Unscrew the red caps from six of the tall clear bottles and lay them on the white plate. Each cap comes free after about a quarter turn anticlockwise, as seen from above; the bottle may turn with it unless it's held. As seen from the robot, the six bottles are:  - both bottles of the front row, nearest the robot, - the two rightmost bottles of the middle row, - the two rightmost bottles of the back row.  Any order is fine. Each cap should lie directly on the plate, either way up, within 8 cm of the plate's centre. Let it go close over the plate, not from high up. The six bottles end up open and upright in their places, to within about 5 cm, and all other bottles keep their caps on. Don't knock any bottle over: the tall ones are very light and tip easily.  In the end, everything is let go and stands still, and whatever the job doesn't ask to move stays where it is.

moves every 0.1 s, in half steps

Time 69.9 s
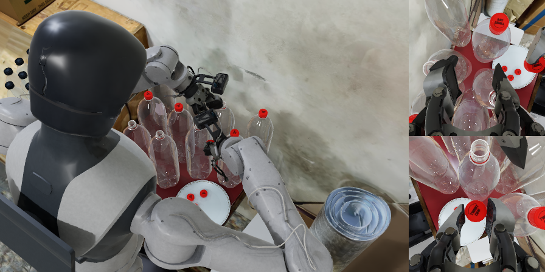C555 R508759429462569562585499553028e558710315 L515751451563575479468501405043e401731455

R487574469498508502490 L518510487506530515500e545446520
R489576472496508501490 L518508487506530513500e543442520
R486576473498506502490 L516510491508530514500
R488576474498506502490 L516510489506528513500
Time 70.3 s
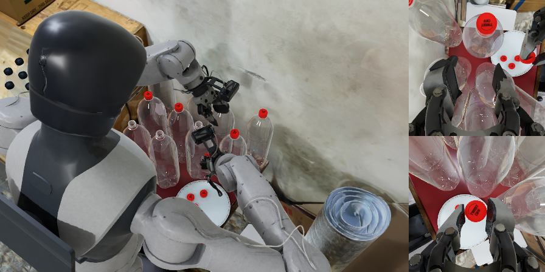C555 R506773424465569564587500549028e557712312 L518753448550581470447501415043e410721457

R490578474496506501490 L518510487506526511500
R492576476498506500490 L516512489509526510500e544444503
R492576476498506502490e489530492 L516512487509528510500e544438503
R490578474498506502490e489532494 L513514494512526512500
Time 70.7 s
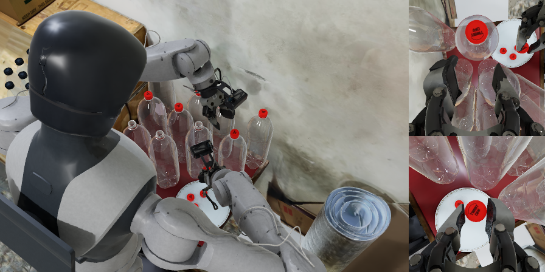C555 R506787420468569565590500545028e556716311 L521755445538586465431501427043e419713457

R495576479500506502490 L511508496507514507500
R494576477498504502490 L504502499
R500578478 Le496472510
R501576480500502502490 Le496468511
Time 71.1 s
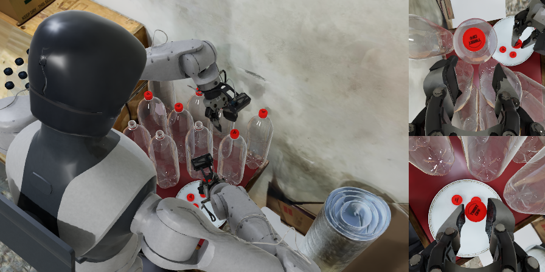C555 R506801417470569566591500542028e554721312 L522755444535587464428501430043e422709456

R503578480 L497502508
R503578480
R502572486
R500560490
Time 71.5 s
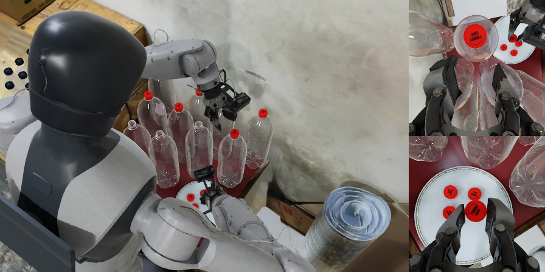C555 R508815414470569566591500541028e553726313 L522756444535587465428501430043e422706457

R497550491e487528504 Le499482504
R497530493e490520498 Le499480506
R498522498 L499502506
R498520502
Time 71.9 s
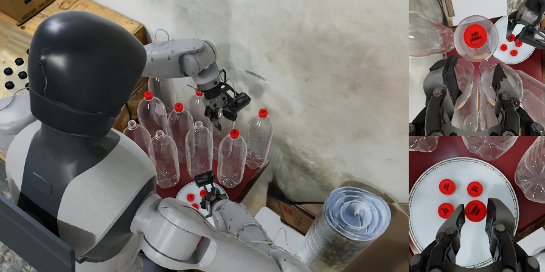C555 R508822413470569566591500541028e551729314 L522756444535587465428501430043e422704458

R498522500
R496520499
R494518497
R494516497500500500490
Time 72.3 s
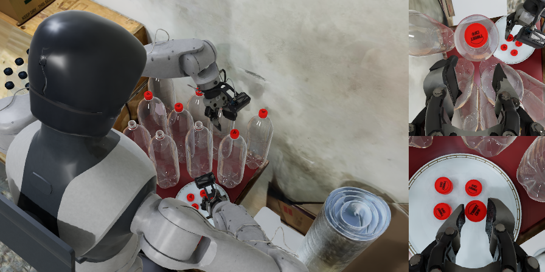C555 R508825414470569566591500541028e550731315 L522756445535587465429501430043e422704458

R496516497
R496516497
R496512497 Le500488502
R494508497 Le499488504
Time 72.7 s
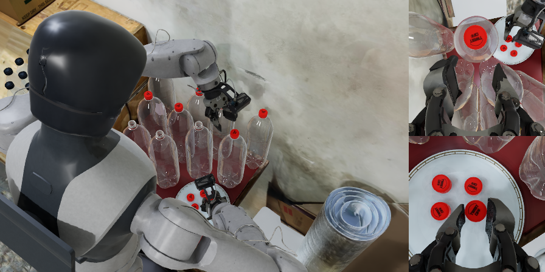C555 R508827413470569566591500541028e550732316 L522756444535587465428501430043e422703458

R496504497
R496502497
R496502499
R496502499
R496502497
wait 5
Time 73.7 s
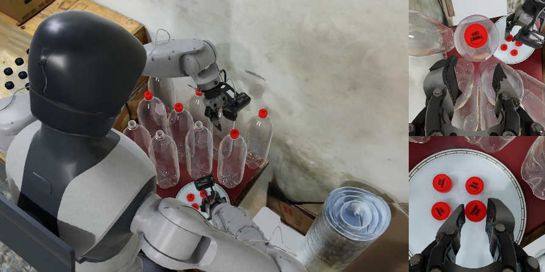C555 R508828413470569566591500541028e550733316 L522756444535587465428501430043e422703458

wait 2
R500510500 L513500486
R500522500 L527502472
R498524500 L533504463
R496520499 L530504467
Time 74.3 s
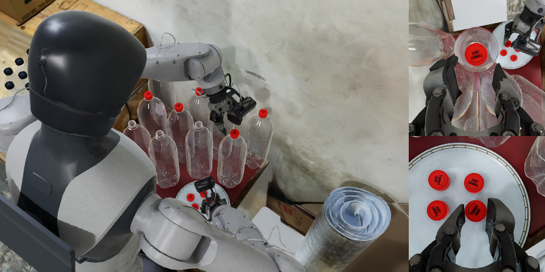C555 R508831413470569566591500541028e549734317 L526756440535587465429501430043e425703456

R498510502500500500516 L524504476
R498502502500500500516 L520502479
R500484502500500500514 L510502488
R500468500 L505500495
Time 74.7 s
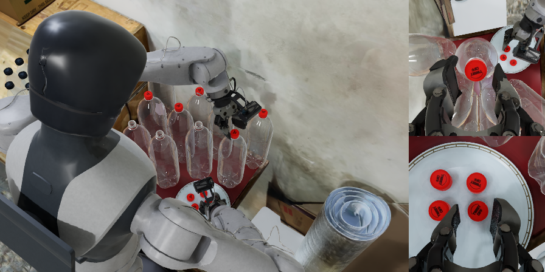C555 R507831413470569566591501541043e549734316 L530756437535587465429501430043e429703453

R508446499504502503511
R514432500508502503511
R523430496511502504540
R526430490513502504540
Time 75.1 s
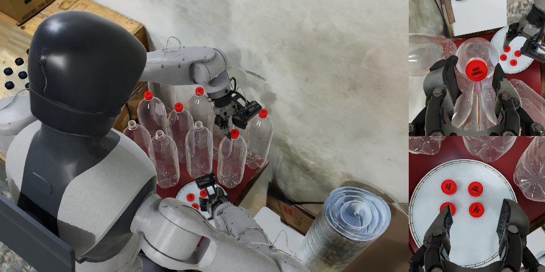C555 R508820412468565569591501541063e551728312 L530756437535587465429501430043e429703453

R535434484515502505540
R539436484519500507529
R542438489521500508517
R543440495521500508507 Le499488504
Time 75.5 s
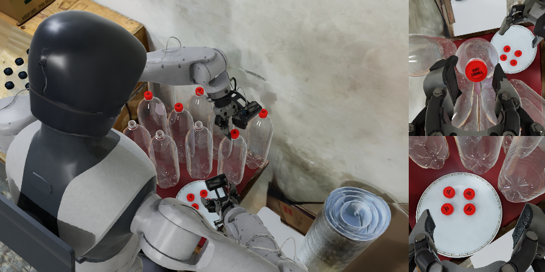C555 R515805409464551578591501542110e553719304 L530756436535587465428501430043e429703453

R540438505519498507500 Le499488504
R542440513517498507500
R540438525519498507500
R539440531519496505500
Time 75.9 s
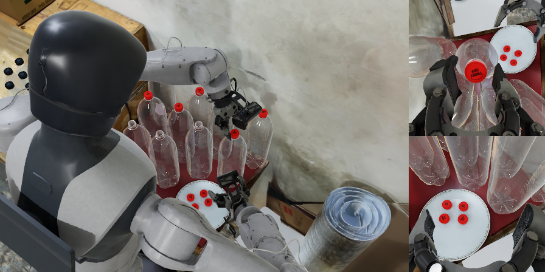C555 R521793412458538583590501545111e553714302 L530757436535587465428501430043e429701453

R537440533517494505500
R539438535517494507500
R538438537519494507500
R536440537519494507500e499514508
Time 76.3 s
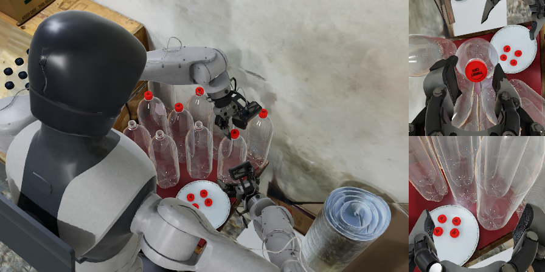C555 R528781418452525584587501549111e554715303 L530757437535587465428501430043e429701453

R534440536519494507500e498518510
R537442535519494509500
R530448538517492509500
R529448543517494509500
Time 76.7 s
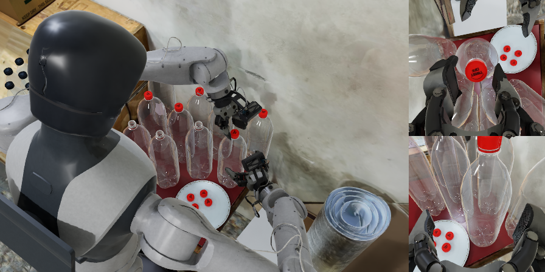C555 R534770424446512583584501554111e554718307 L530757437535587465428501430043e429701453

R515462541513496506500 Le500488502
R506478536510498504500 Le500488502
R487494538
R481502541
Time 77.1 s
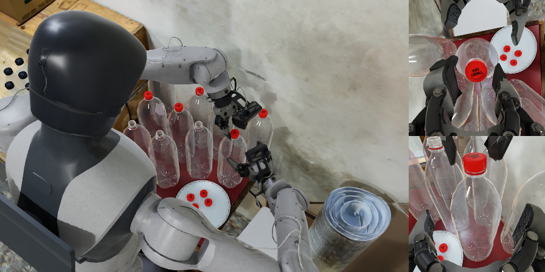C555 R534767430445507583583500555111e554722311 L530757437535587465428501430043e429700454

R478504537
R482502532
R487502526
R490502521
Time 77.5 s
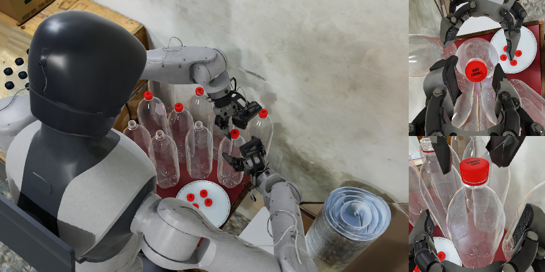C555 R530769436444506583583500556111e553725316 L530757437535587465428501430043e429700454

R491502517
R491502515
R493502515
R494502513
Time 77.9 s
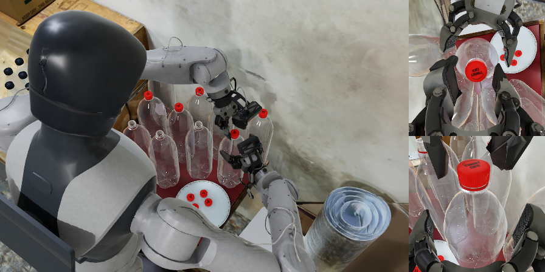C555 R529770439444506583583500556111e553727318 L530757437535587465428501430043e429700454

R494502513
R494500509
R499500506
R501498504 Le500490502
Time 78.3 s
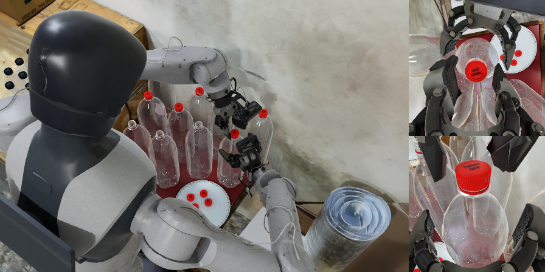C555 R528770440445506583583500556111e553728319 L530756436535587465428501430043e429700454

Le500490502
hold
hold
hold
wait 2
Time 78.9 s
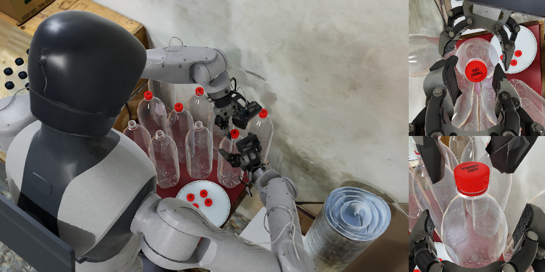C555 R528770440445506583583500556111e553728319 L530757437535587465428501430043e429698454

R500500500500500500463
R500500500500498500463
R500500500500498500474 L500502500500498500460
R500500500500500500487 L500502500500498500460
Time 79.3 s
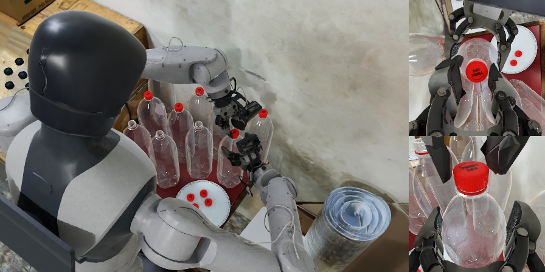C555 R528770441444506583583500556087e553728319 L530756437535587466429501429029e429698454

R500500500500500500487 L498500498500498500470
R500500500500500500487 L500500498500496500473
L500500498500482500473
L500502498500468500473
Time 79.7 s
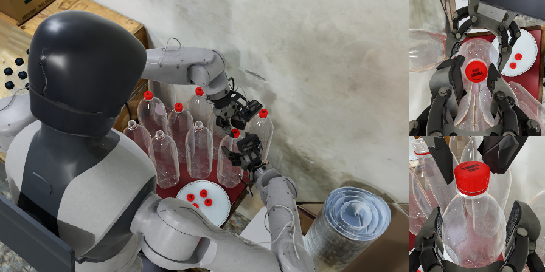C555 R528770441444506583583500556087e553728319 L530756437539587470437501422028e427699455

L498502498498466500490
L496502497498466500490
R498500498500502500490 L496502497500464500490
L496502497500466500490
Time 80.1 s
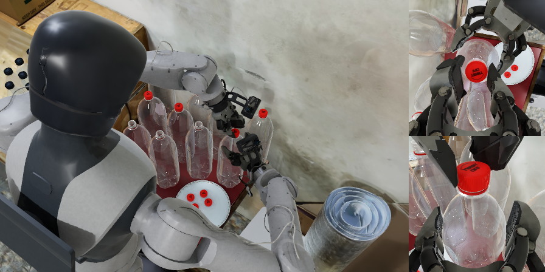C555 R528770441445506583583499555087e553728319 L530756437546587481460501408028e423700458

R500502498500504500490 L499502496500466500490
L498502498500466502490
R500500498500504500490 L497502495500466502490
R500500498498506500490 L499500496500464500490
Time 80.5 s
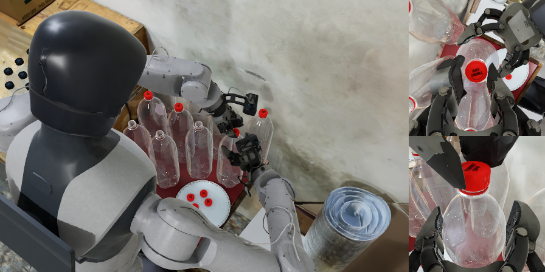C555 R528770441447506585585499553086e553728318 L530756438549587494487501401028e422701458

R500502498 L499500496500466500490
R503502496500504500490 L499502496500466500490e507518493
R504502499 L499502496500466500490e510520491
R503502496500504500490 L499502494498466500490
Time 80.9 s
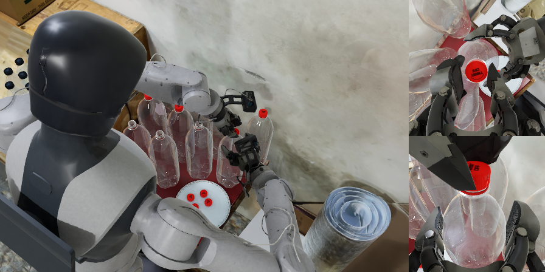C555 R528769441449506586586499551086e553727317 L530756438549587507514501401028e423703457

R504502499500506500490 L501502496500464500490
R505502497 L501502496500464500490
R505502497498504500490 L499498496500466500490
R505502497498506500490 L499496496500466500490
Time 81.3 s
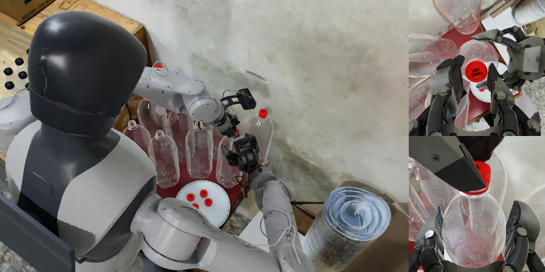C555 R528769441452505588588500548086e553727316 L530756438545587520540500408028e427703455

R504502499 L501496496500480502490
R506502499 L501500496500492502490
R504502499 L500500498500498500517e503510494
R504502499 L501500496500502500517e501514496
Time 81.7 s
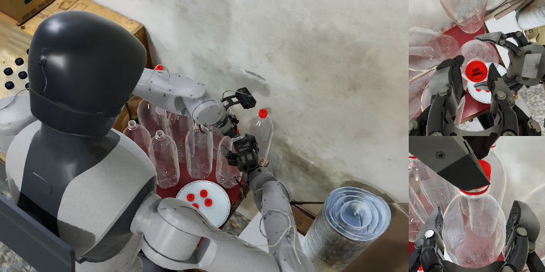C555 R528769441453506588588500547086e553727316 L530756438543587523546501411034e429704453

R506502499 L501502496500504500514
R506502499 L501500496500506500500
R504502499500500500527 L485496491500506500500
R504502499500500500527 L470492487498506500500
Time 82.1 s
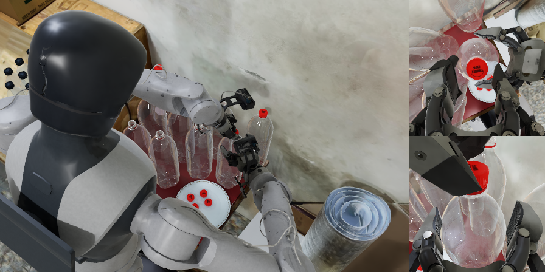C555 R528770440453506588588500547099e553727316 L528756437544587522543501410043e427704454

R504502499500500500520 L461484489498508500500
R504500501500500500505 L460476497500506500500
R502490500487502492500 L462466508500500500500
R500478500474502485500 L465462514500496500500
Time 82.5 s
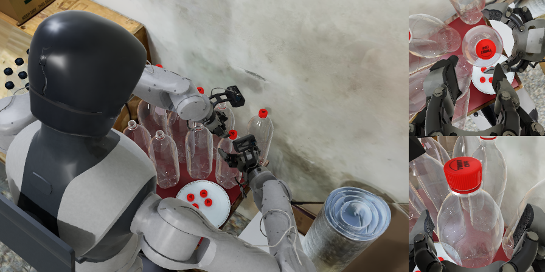C555 R528771440453511588588501547111e553726315 L521752437544587520541501409043e421702458

R500458498470500483487 L468458523500492498500
R504456501471500481487 L471456526500490498500
R502456500473500481478 L483472515500494500500
R502456500472500483485 L497488504
